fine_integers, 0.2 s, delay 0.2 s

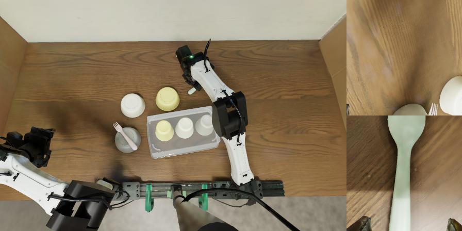R 480 -109 61, 20 -26 -94, -73 -68 3, 50. L 175 448 214, 51 2 -86, 83 -29 48, 78. Camera 33 15 910, 32 0 -95, -1 -100 0
48036,-10856,6112,27092,-11635,4343,4985,17478,44834,21413,22277,16590,6279,7844

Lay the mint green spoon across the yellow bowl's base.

48584,-11208,5555,26926,-12294,4481,5080,17500,44821,21411,22277,16589,6272,7962
